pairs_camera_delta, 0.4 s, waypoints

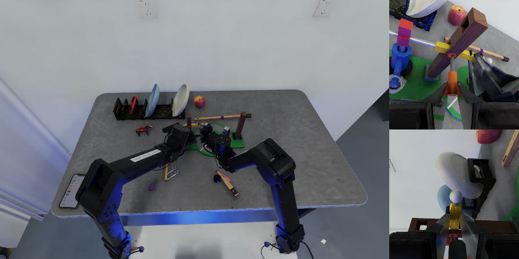R 22 -16 925, -53 -65 55, 3 63 78, 14. L -25 30 880, 26 -24 93, 88 -34 -34, 13. Camera 832, 1 -63 -78

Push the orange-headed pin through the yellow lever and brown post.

R: position x=+0 y=+0 z=+0 grip=-14 | L: position x=+0 y=-4 z=+4 rotation rx=-0.1 ry=+0.3 rz=+0.4 grip=-13
